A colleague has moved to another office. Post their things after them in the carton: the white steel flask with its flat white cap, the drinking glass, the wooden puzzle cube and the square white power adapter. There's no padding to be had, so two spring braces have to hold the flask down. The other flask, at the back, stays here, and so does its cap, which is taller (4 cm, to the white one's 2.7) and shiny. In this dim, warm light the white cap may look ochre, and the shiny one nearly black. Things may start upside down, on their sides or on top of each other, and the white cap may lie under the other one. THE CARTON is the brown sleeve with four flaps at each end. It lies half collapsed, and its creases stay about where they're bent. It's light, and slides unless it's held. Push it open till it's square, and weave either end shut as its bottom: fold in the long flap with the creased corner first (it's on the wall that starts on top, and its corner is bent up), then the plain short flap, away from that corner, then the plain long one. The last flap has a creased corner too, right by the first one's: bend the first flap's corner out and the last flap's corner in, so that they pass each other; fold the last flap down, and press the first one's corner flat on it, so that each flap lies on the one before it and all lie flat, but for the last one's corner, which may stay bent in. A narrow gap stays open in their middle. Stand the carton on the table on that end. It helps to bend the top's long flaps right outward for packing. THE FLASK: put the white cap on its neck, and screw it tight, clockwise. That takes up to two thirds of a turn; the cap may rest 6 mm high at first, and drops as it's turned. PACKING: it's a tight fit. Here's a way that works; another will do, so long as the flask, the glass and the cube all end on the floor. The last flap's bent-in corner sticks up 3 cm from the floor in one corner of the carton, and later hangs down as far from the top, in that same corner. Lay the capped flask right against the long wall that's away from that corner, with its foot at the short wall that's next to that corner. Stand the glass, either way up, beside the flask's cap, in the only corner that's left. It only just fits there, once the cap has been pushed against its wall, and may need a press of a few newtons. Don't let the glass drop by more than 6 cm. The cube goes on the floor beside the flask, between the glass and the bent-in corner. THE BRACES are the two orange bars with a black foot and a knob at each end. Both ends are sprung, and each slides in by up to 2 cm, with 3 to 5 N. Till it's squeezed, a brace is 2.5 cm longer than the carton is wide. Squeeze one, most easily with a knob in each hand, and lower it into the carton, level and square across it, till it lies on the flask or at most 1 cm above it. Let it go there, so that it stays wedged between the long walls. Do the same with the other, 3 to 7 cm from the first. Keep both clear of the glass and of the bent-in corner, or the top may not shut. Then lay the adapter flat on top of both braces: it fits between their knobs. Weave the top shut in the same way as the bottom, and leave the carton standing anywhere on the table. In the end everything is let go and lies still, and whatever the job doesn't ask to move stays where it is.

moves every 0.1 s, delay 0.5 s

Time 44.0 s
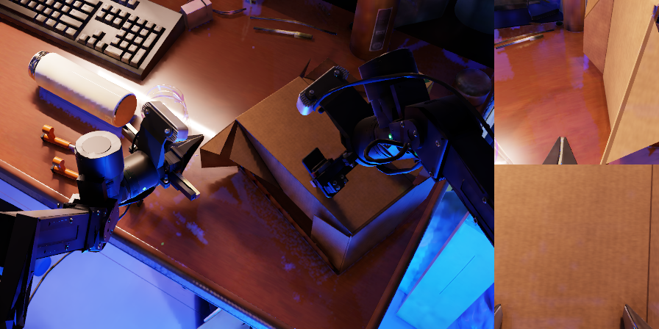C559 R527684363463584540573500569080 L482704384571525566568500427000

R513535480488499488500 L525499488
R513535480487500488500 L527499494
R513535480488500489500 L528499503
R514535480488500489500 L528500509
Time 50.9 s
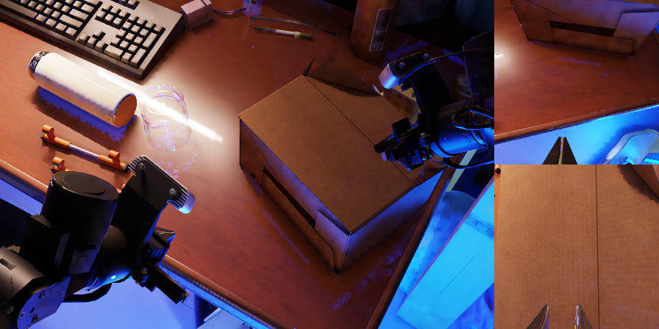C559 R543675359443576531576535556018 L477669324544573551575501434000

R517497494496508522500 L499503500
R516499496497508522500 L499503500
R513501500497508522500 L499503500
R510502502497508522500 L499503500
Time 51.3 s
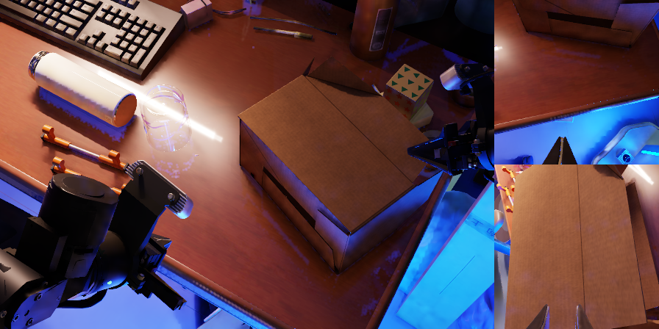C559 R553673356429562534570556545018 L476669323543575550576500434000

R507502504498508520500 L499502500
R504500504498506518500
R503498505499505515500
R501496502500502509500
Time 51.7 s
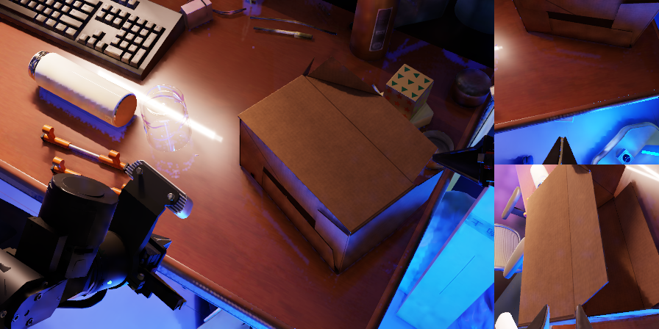C559 R561675354420544540558574534018 L476669323543575550576500435000

R500496502500501508500
R500499502499501509500
R500502502498502510500
R501502503498502510500
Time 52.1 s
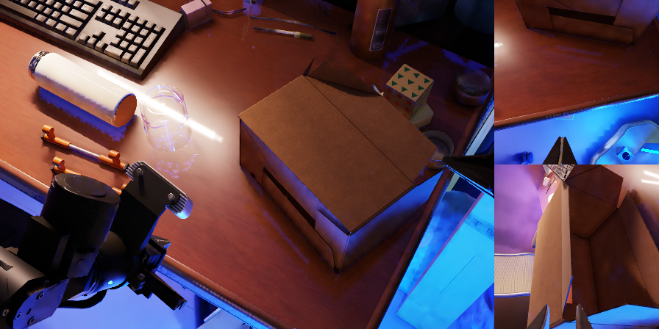C559 R564679356416527548543587525018 L476669323542576549576500435000

R501500503499501509500
R500498502500500506500
R499497500
R499497498
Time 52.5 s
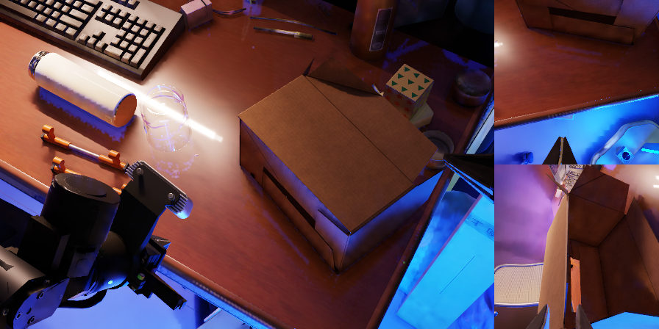C559 R564680357416519551534591523018 L476669323542576549576500435000

R499499498
R499499498
R499499498
R499499498
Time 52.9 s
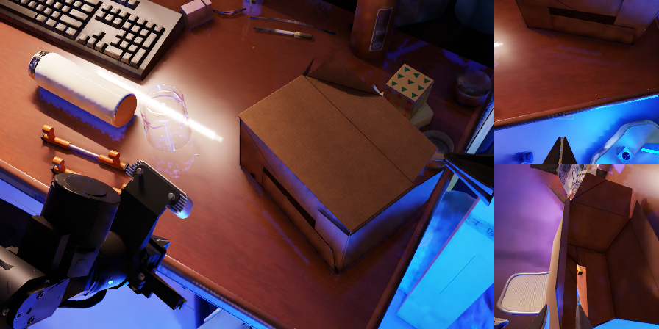C559 R565681358416512553527594521018 L476669323542576549576500435000

R499499498
R499499498
R499499498
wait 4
R493499504501501498500
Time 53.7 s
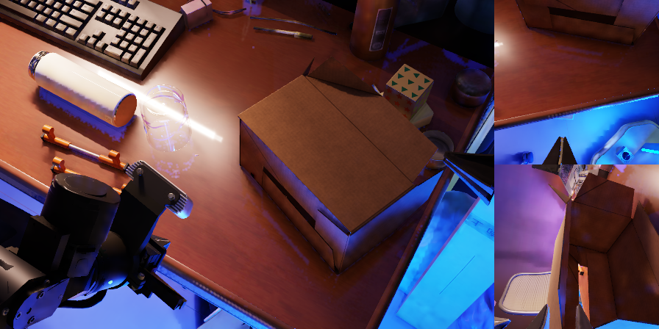C559 R564680358416512552526594521018 L476669323542576549576500435000

R486498508503502497500
R488498508503503497500
R490499508502502499500
R491500508
R490501509
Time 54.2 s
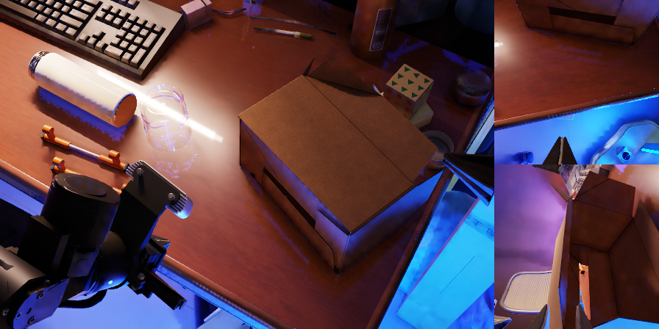C559 R564680358415512552526594521018 L476669323542576549576500435000

R494501507
R496501507
R495501507
R493501508
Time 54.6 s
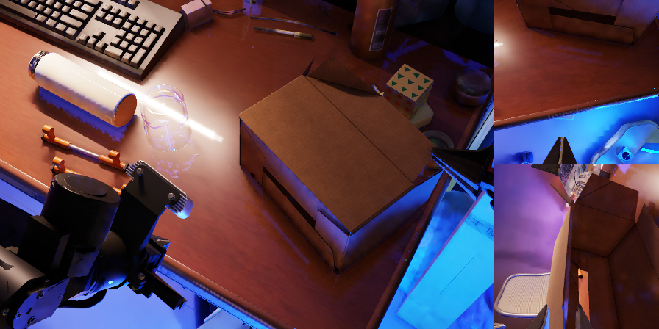C559 R560680360416512553528593523018 L476669323542576549576500435000

R493500508
R494500507
R496500506
R498500505500502499482
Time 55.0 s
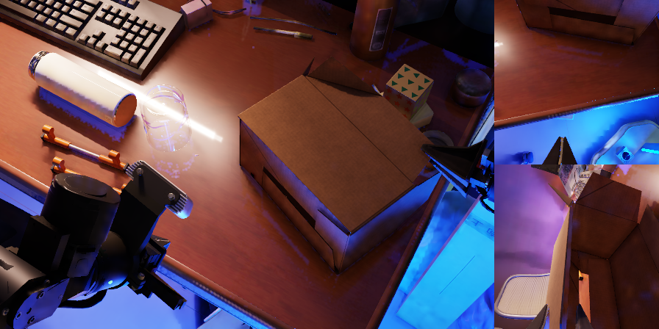C559 R557681362416512553528593523018 L476669323542576549576500435000

R500500504500502499482
R500500503500501499493
R500500503
R500500503
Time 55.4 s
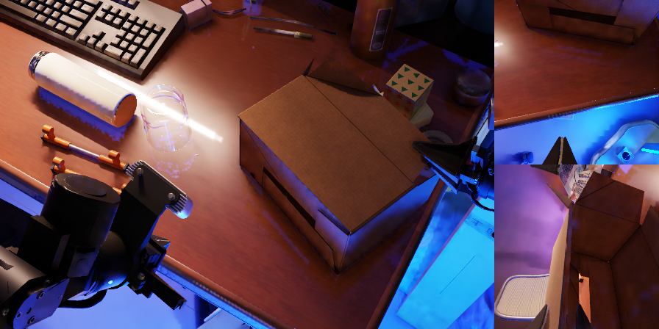C559 R554681363416512553528593523018 L476669323542576549576500435000

R500500503
R500500503
R500500502
R501500502
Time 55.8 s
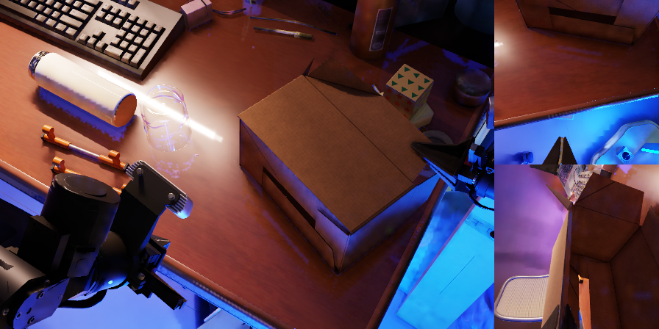C559 R554681364416512553528593522003 L476669323542576549576500435000

hold
hold
hold
hold
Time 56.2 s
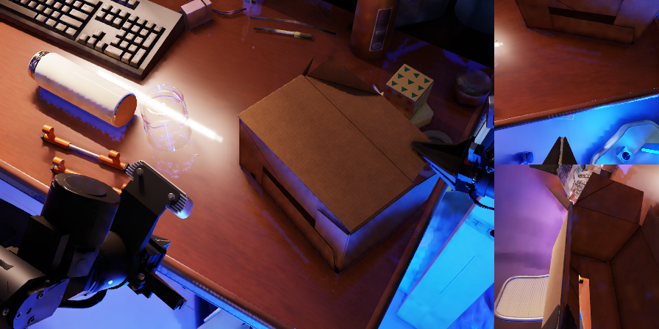C559 R554681364416513553528593522002 L476669323542576549576500435000

hold
R492491495506500494498
R484481488511499488498
R478476482514498484498
R477477480514496484498
R476481478513496484498
R476482477514497484498
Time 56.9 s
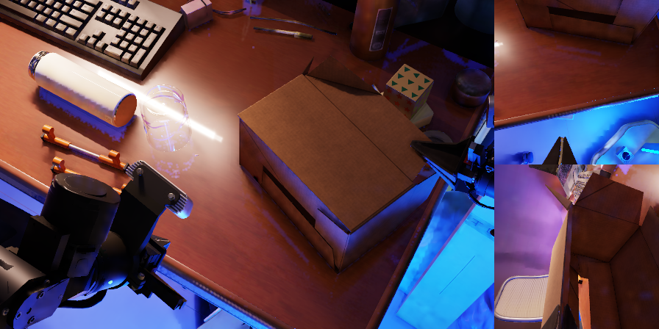C559 R554681364417513554529593523002 L476669323542576549576500435000

R476484476514497484498
R476487475514497484498
R475491474514496485498
R475493473514496485498
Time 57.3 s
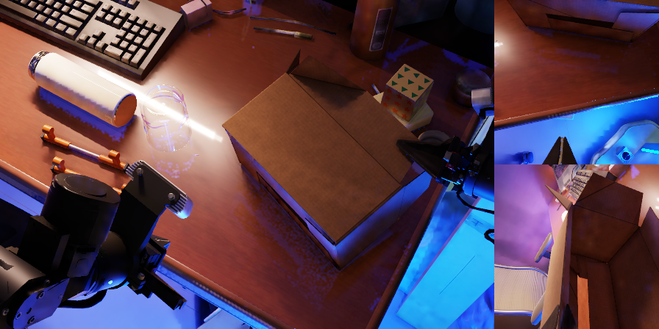C559 R546673359419521554546581537003 L476669323542576549576500435000

R476495473515497485498
R476497473515497485498
R477500473515497486498
R477502473515498486498
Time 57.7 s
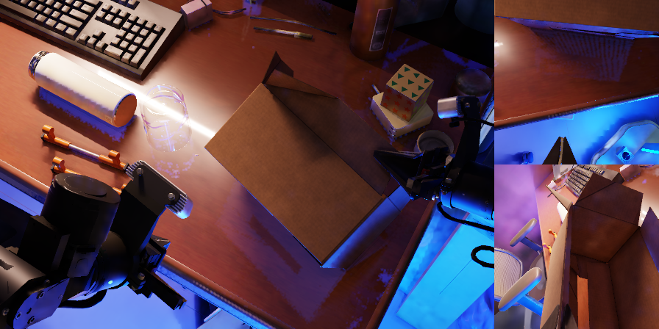C559 R537667350422528556560561552003 L476669323542576549576500435000

R478505473516498486498
R479507474516498486498
R481510474516498486498
R481512475516498486498
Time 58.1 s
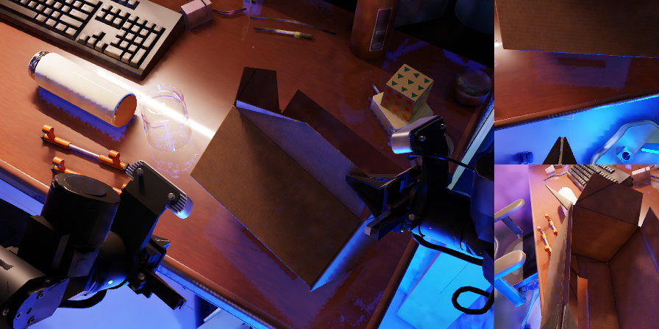C559 R527666341426534558567538564003 L476669323542576549576500435000

R483515475516498487498
R484517476516498487498
R485519477516499488498
R486521478517499488498
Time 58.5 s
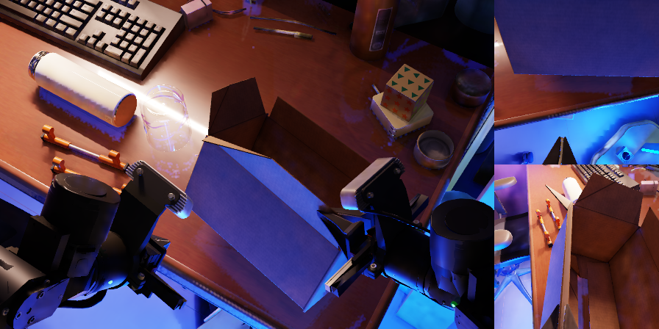C559 R519668330430536562569511571003 L476669323542576549576500435000

R489519482517500488498
R491515486517500488498
R494510492518501488498
R496508495518501487498
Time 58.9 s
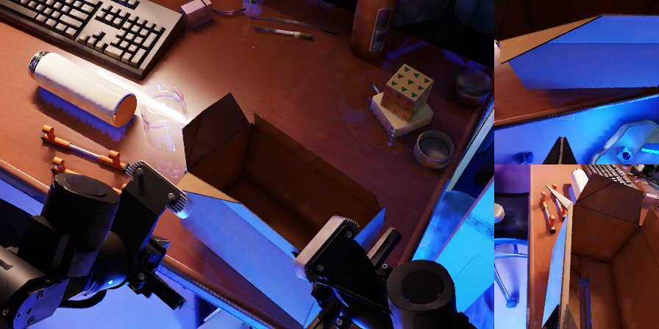C559 R512675320434537566565484574003 L476669323542576549576500435000

R497508496518501486498
R498508496518501486498
R498508497517501486498
R498509496516501486498
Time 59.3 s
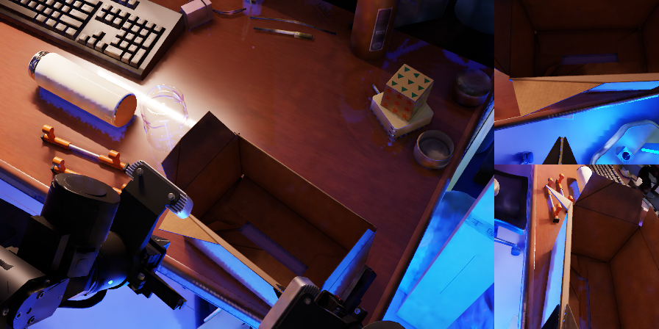C559 R507682313439533571558458570003 L476669323542576549576500435000

R498509496514500487498 L512504508
R499508497512500489498 L524508517
R499508498511501490498 L531510523
R500506499507501493498 L520504517
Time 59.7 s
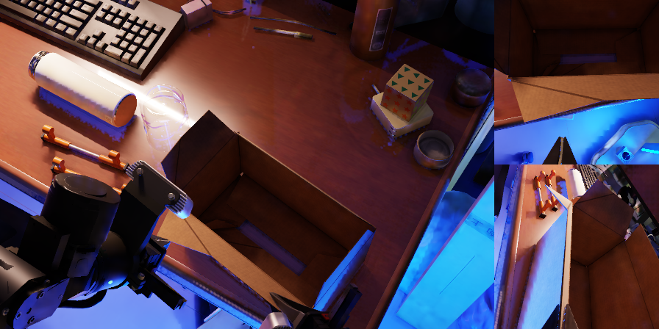C559 R506683311445526579549433556003 L476669323542576549576500435000

R501507498507500493498 L520503517
R501508498508500492498 L524504520
R501508498510501490498 L531508524
R501507499507501493498 L520505516
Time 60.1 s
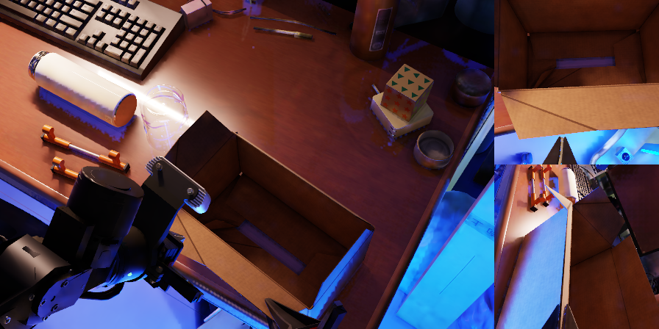C559 R504685310448520583537418543003 L481672326541578548576500435000

R501507499507501493498 L520504517
R501508498509500492498 L524505520
R501509498510500490498 L530508524
R502507498506500493498 L520505515
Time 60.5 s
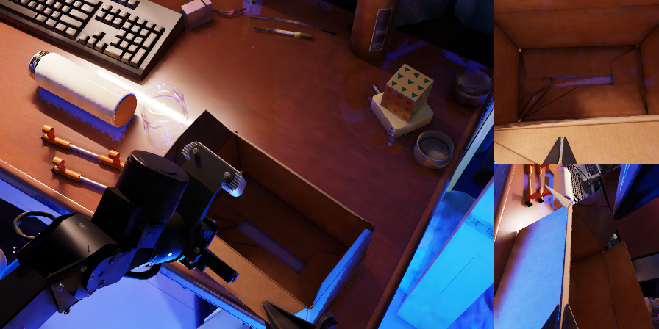C559 R504686310450515585529410533003 L490675332541577548576500435000

R502507499507500493498 L520503516
R502509499509501491498 L524504520
R501509499510501490498 L528508522
R501510499512501488498 L526503522
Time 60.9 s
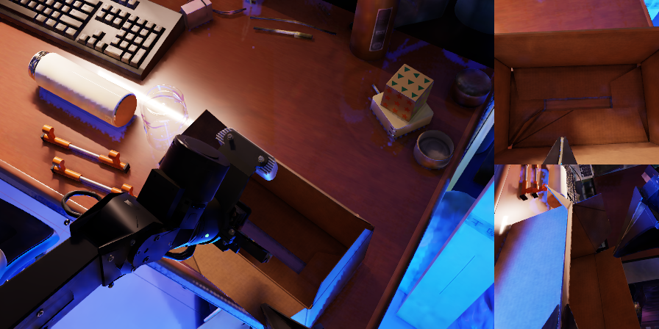C559 R503687310452510587521405523003 L499678339541577548576500435000

R502512499515501486498 L525496524
R503509499510500489498 L522493524
R503506499504500494498 L519495524
R501505498 L519501524
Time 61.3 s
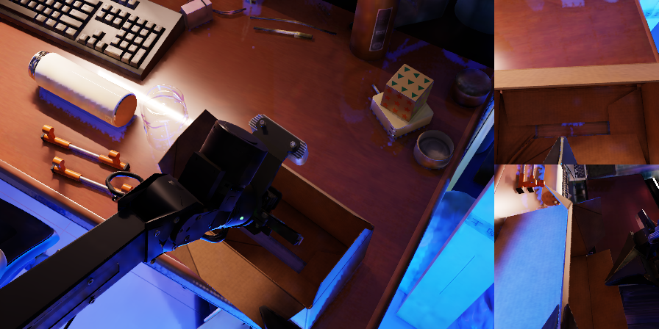C559 R503688310453505588512401512003 L508681346541577549576500435000

R500505498 L518506523
R499505497 L511506516
R498505497499497499498 L507510511
R498505497499497499498 L505512509
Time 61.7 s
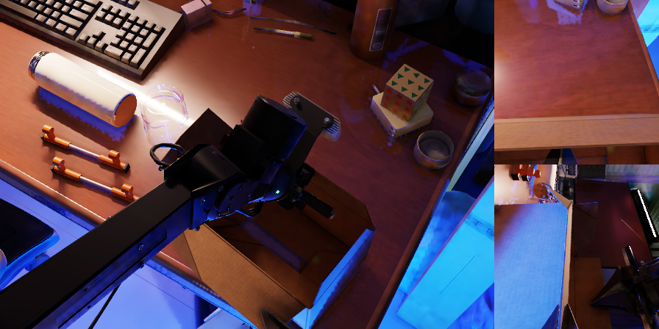C559 R503690310454498589499400497003 L518681354541577549576500435000

R498505497499497499498 L505513509
R498505496499497498498 L504513507
R498505496499497498498 L502509506
R497505496499497498498 L500506504
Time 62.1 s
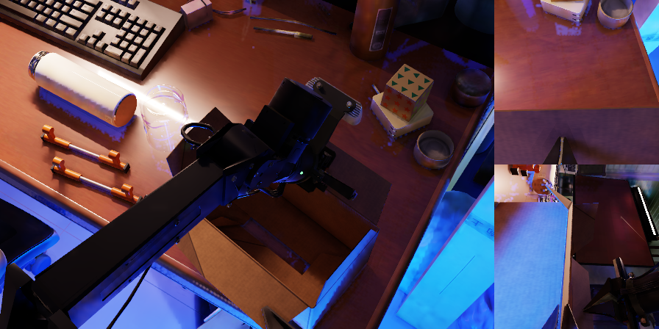C559 R504690310456498590499400497003 L524684361541577548576500435000

R497505496499497498498 L499504502
R497505497499497498498 L498500501
R497505497499497498498 L498498501
R497505496499497498498 L498495500
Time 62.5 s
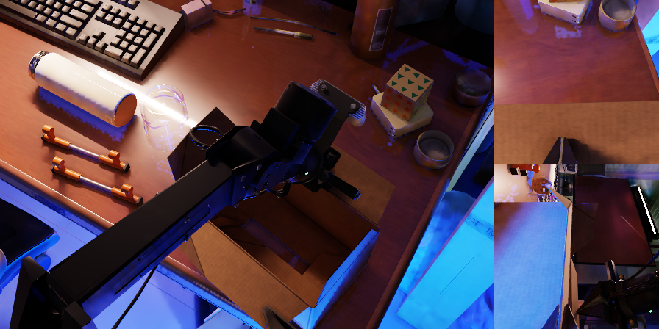C559 R504690310456498590499400497003 L527687363542577549576500435000

R498505497499498498498 L498493500
R498505497 L498492500
R498505498 L498495501
R498505498 L498498501
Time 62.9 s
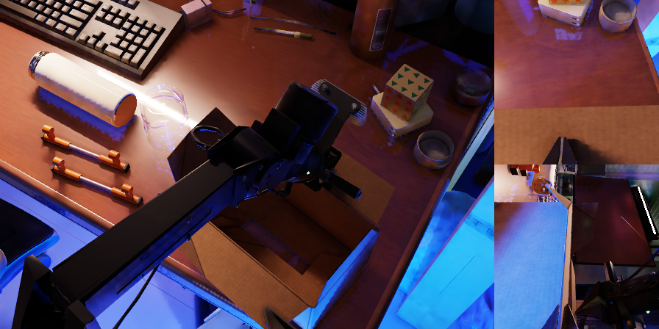C559 R504690310456498590499400497003 L527687363542576549576500435000

R499505498 L498500501
R499505498 L498500500
R499505498 L498499501
R499505498 L498499501
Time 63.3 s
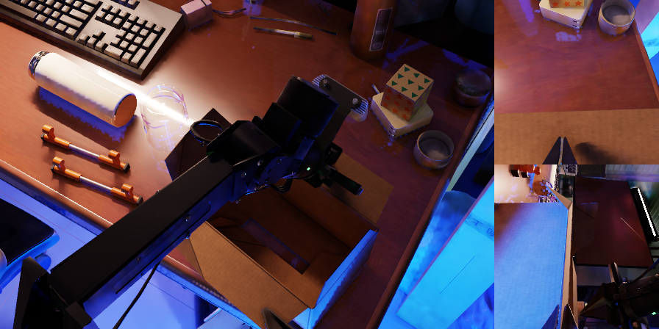C559 R504690310455498589499400497003 L527685363542577549576500435000

R499505498 L498499501
R499505498 L498499501
R499504499 L498499501
R499504500 L498499501
R500504500 L498499501
R499504500 L498499501
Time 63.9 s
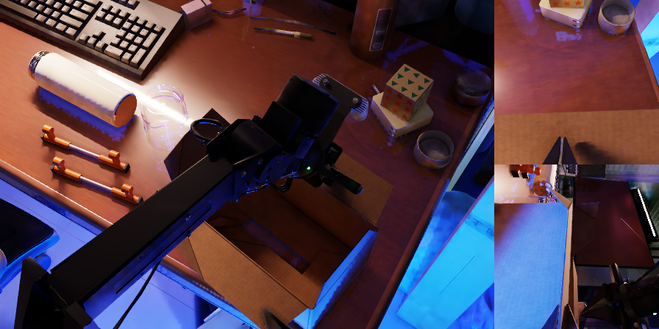C559 R504690310455498589499400497003 L527685363542577549576500435000

R499504500
R500504500
R500504500
R499504500
R499504500
R499504500
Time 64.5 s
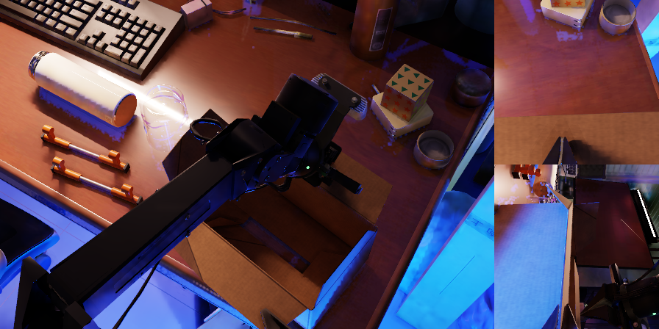C559 R504690309454498589499400497003 L526685364541577549576500435000

R500504500
R499504500
R499504500
R500504500
R500504500
R500504500499499499522 L490489504500495497540
R500504500499499499522 L481478508499489495540
R501502501500500500516 L477472511498487495540
R506495493501501503500 L475474512498486495540
R511494484501501503500 L473478511497485494537
R513493483501502503500 L475482510497486495523
R517489484500504506540 L473482512497486495507
